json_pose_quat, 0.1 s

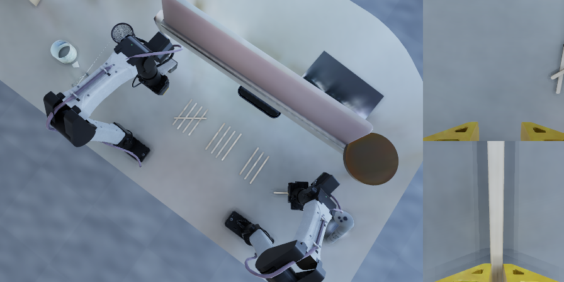R 225 -360 26, -1 0 -100, -83 -56 1, 5. L 247 292 155, -1 0 -100, -1 -100 0, 23. Camera 124 -43 964, 9 7 -99, 58 -81 -1
{"right": {"position": [0.225, -0.360, 0.026], "rotation": [0.001, 0.883, -0.469, -0.007], "gripper": 0.005}, "left": {"position": [0.247, 0.292, 0.155], "rotation": [0.001, 1.000, -0.007, -0.006], "gripper": 0.023}}

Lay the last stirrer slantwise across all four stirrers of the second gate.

{"right": {"position": [0.238, -0.326, 0.049], "rotation": [-0.006, 0.875, -0.485, 0.015], "gripper": 0.000}, "left": {"gripper": 0.024}}
